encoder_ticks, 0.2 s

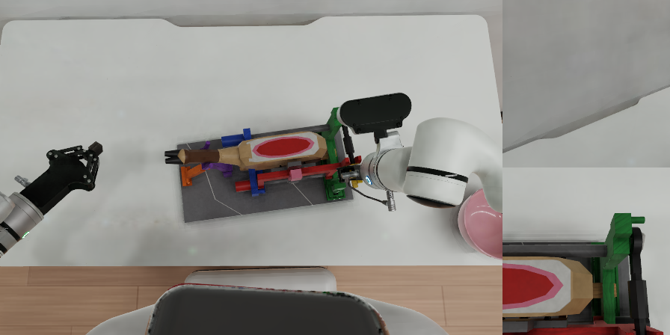R joints 44 82 -136 -114 51 85 68, 293 -181 147, 20 1 -98, 16 -99 2, 28. L joints 26 -96 85 93 -111 -53 -272, 324 279 223, 75 -51 -42, -57 -82 -3, 0. Camera 145 3 861, 22 1 -98, -2 -100 -2
2548,2976,504,751,2627,3020,2823,28,2343,951,3012,3111,781,1442,-1050,0

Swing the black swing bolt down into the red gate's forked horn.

2548,2976,504,751,2627,3020,2823,22,2353,949,3008,3111,779,1451,-1060,0
